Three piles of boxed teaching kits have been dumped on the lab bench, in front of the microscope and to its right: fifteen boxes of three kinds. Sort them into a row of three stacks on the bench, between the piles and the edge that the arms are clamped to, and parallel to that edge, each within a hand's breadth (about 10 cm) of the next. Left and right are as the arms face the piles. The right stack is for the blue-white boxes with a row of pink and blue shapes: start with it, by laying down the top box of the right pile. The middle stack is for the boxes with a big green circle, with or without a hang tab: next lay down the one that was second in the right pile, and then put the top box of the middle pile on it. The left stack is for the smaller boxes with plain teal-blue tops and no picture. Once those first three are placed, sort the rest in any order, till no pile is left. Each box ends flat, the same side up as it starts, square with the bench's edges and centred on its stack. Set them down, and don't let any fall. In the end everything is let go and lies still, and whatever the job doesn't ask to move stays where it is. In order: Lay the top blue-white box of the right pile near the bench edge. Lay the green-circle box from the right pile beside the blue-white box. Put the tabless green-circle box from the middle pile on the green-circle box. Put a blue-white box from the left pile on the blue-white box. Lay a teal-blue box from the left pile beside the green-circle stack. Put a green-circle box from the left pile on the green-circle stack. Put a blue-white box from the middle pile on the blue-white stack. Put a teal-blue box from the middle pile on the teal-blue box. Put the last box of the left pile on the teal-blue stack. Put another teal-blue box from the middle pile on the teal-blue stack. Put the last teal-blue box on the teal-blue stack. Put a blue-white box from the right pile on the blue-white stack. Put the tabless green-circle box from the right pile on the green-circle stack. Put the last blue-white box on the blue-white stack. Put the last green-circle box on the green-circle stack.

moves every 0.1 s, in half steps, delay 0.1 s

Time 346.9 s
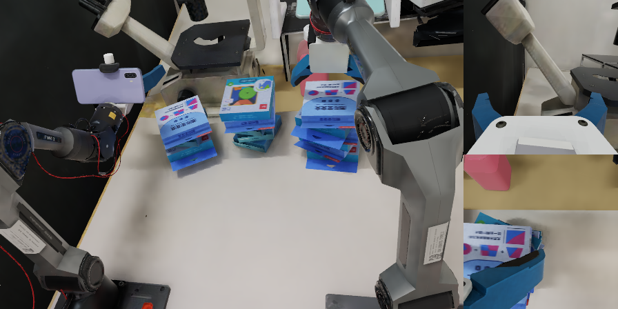C548 R523651418508590543598500481128 L411646457514506599599494486129

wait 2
R499512504497500500500
R498526506
R498548506
R498566506
R498564506
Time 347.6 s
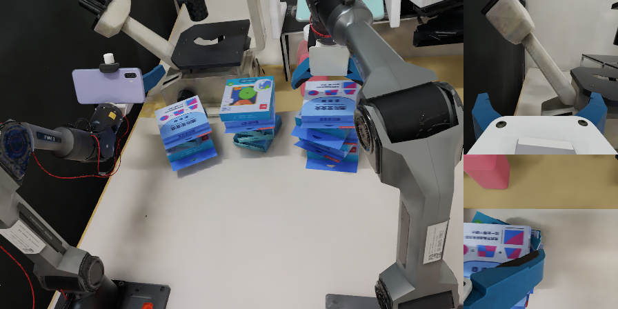C548 R523656418508590542598500481128 L411646457514506599599494486129

R499548507
R499528507500502500495
R501516506500500500495
R500512503
